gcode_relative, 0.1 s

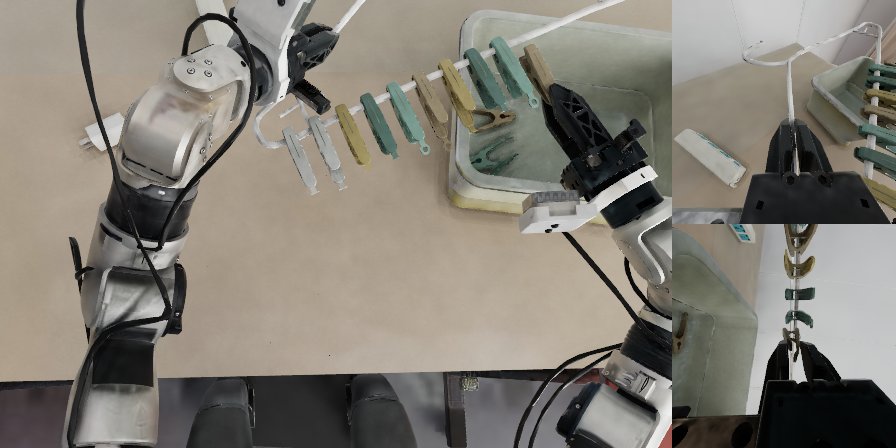R 411 -197 218, 84 53 -5, -2 13 99, 14. L 463 22 208, 68 -55 -48, -59 -80 8, 6. Camera 151 12 701, 24 -2 -97, 7 -100 4

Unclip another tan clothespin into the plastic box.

T1 G91 G1 X-3.5 Y-1.8 Z1.2 A0.1 B-0.1 C0.0 S44.0
T2 G91 G1 X0.0 Y0.0 Z0.0 A0.0 B0.0 C0.0 S0.0
